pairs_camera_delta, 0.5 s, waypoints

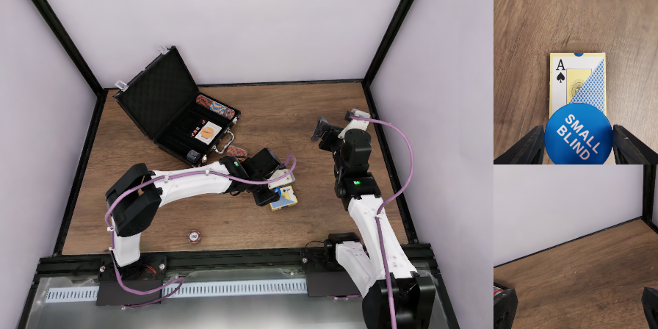R 255 -116 821, 3 -72 69, 96 23 19, 89. L 84 87 908, 50 30 81, 29 83 -48, 48. Camera 923, -1 -49 -87

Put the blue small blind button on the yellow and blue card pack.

L: position x=+13 y=-3 z=+4 rotation rx=+0.5 ry=+1.2 rz=-0.7 grip=-12
